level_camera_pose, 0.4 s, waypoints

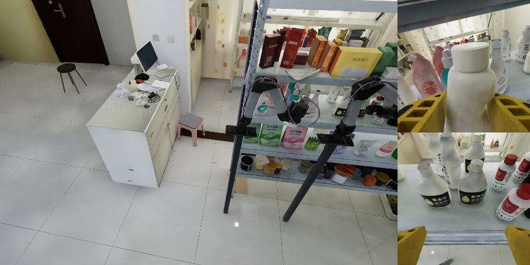R 1143 853 1107, 12 50 86, 99 0 -14, 94. L 655 834 1147, 42 2 91, 89 18 -42, 45. Camera 1031, 0 69 72, 100 0 0
R786713527512550586599500486094 L664708537542502591589518458045

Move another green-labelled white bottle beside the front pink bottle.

R786713527512550586599501486094 L650713545538503593587533464029
